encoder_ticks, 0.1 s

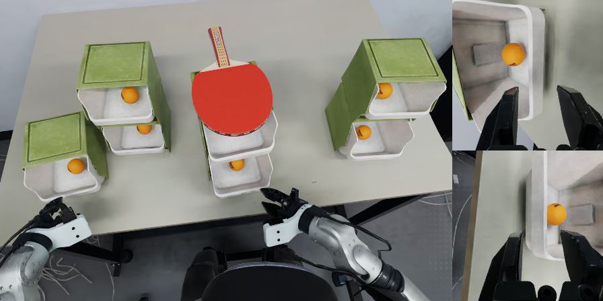R joints -7 -47 28 -40 -31 14 42, 247 -45 79, 54 65 -52, 60 13 79, 33. L joints 35 58 40 2 19 -20 -37, 222 403 83, 79 9 -60, -58 -16 -80, 33. Camera 67 42 694, 44 0 -90, 1 -100 0
1965,1513,2363,1594,1694,2203,2528,33,2441,2711,2508,2066,2264,1825,1622,33

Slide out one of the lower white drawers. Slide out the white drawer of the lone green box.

1913,1575,2423,1663,1649,2212,2520,32,2359,2731,2424,2144,2292,1818,1653,33
